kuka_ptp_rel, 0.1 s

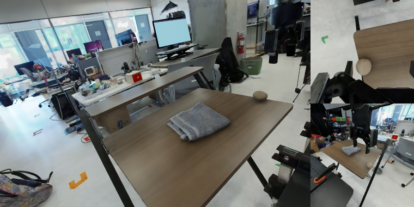R joints -10 17 -13 -131 4 147 -16, 481 -209 179, -3 0 -100, 18 98 -1, 88. Camera 285 416 341, 80 -45 -40, -56 -80 -21

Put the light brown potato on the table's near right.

PTP_REL {A1 -0.42, A2 1.11, A3 0.22, A4 0.95, A5 0.22, A6 0.11, A7 -0.32}
